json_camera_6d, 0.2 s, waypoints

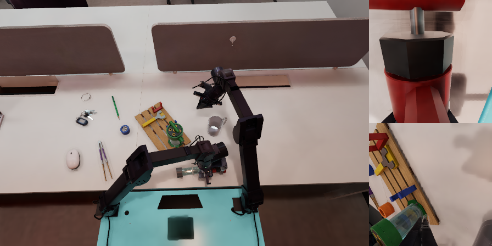R 69 -77 1012, -58 48 66, 81 25 52, 0. L 90 220 961, 6 49 87, 12 86 -50, 34. Camera 968, -1 -48 -88
{"right": {"position": [0.069, -0.077, 1.012], "rotation": [-0.084, -0.839, 0.537, 0.813, 0.255, 0.524], "gripper": 0.000}, "left": {"position": [0.090, 0.220, 0.961], "rotation": [0.991, -0.135, 0.009, 0.121, 0.859, -0.497], "gripper": 0.034}}

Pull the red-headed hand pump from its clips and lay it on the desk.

{"right": {"position": [0.069, -0.077, 1.012], "rotation": [-0.084, -0.840, 0.536, 0.814, 0.253, 0.524], "gripper": 0.000}, "left": {"position": [0.092, 0.220, 0.959], "rotation": [0.991, -0.133, -0.001, 0.114, 0.856, -0.505], "gripper": 0.066}}
